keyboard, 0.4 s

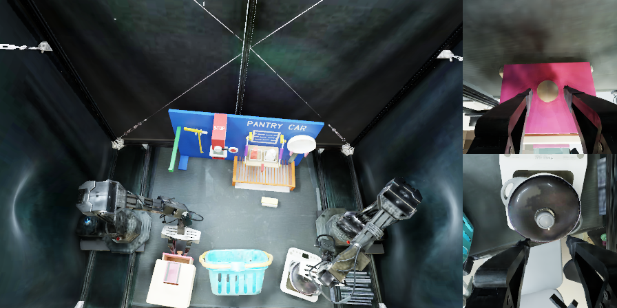R 345 1068 36, 1 100 0, 97 -1 -26, 40. L -160 1184 128, -9 82 -56, 99 1 -14, 35. Camera 1244, 4 89 45, 100 -5 0

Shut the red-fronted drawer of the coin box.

L> a3 r2 s20 z2
